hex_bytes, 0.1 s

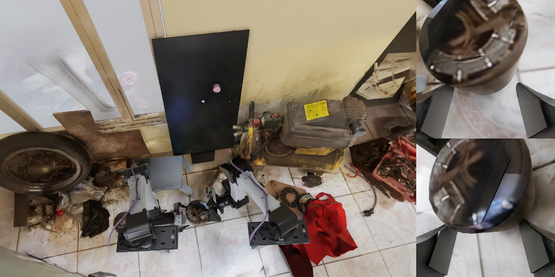R 13 1358 276, -87 43 -22, -1 43 90, 87. L -96 1361 256, 92 37 16, 9 20 -98, 87. Camera 1413, 1 89 46, 100 -1 0

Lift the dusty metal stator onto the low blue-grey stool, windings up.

7F87FA8007FC80280A0008008008007FC7F3806000
